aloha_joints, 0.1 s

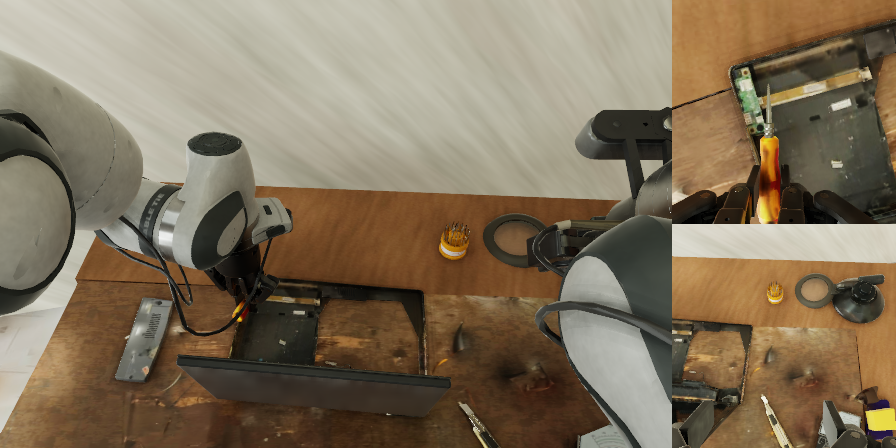R joints -2 -64 -8 -162 -5 127 -5, 352 -285 415, 49 -1 -87, -1 -100 1, 89. L joints 7 23 -16 -128 12 148 2, 535 134 71, -1 0 -100, -36 -93 0, 20. Camera 3 -26 839, 69 0 -73, 1 -100 1
[0.122, 0.401, -0.283, -2.228, 0.208, 2.589, 0.036, 0.23, -0.033, -1.113, -0.145, -2.823, -0.095, 2.218, -0.095, 1.00]

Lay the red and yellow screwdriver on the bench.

[0.178, 0.378, -0.284, -2.267, 0.210, 2.616, 0.139, 0.00, -0.033, -1.113, -0.145, -2.823, -0.095, 2.218, -0.095, 1.00]
